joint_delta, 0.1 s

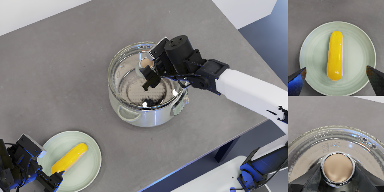R joints 21 79 60 -17 -1 0, 390 -151 202, 72 30 -62, 37 -93 -1, 46. L joints -3 73 52 -46 29 58, 272 206 132, 28 -50 -82, -91 -42 -6, 87. Camera -77 96 995, 42 -21 -88, -45 -89 0

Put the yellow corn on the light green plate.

R503500498505517506454 L501498501492506506501
